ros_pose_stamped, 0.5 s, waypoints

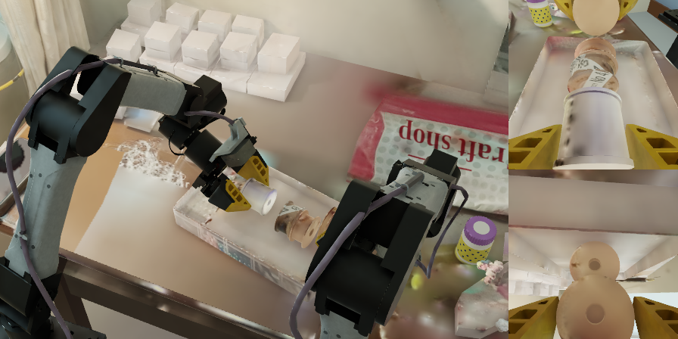R 293 -161 100, 17 70 -70, -97 25 1, 57. L 334 -10 70, -23 -88 -41, -97 24 3, 48. Camera -385 -273 1052, 60 22 -77, 34 -94 0
right_pose: {position: {x: 0.2926, y: -0.1609, z: 0.0999}, orientation: {x: -0.562, y: 0.730, z: 0.243, w: 0.304}}
right_gripper: {position: 0.0575}
left_pose: {position: {x: 0.3339, y: -0.0103, z: 0.0704}, orientation: {x: 0.523, y: -0.658, z: 0.324, w: 0.434}}
left_gripper: {position: 0.0475}

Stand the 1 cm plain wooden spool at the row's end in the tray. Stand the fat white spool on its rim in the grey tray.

right_pose: {position: {x: 0.2933, y: -0.1515, z: 0.0684}, orientation: {x: -0.560, y: 0.732, z: 0.240, w: 0.304}}
right_gripper: {position: 0.0415}
left_pose: {position: {x: 0.3289, y: -0.0239, z: 0.0576}, orientation: {x: 0.522, y: -0.658, z: 0.322, w: 0.436}}
left_gripper: {position: 0.0330}
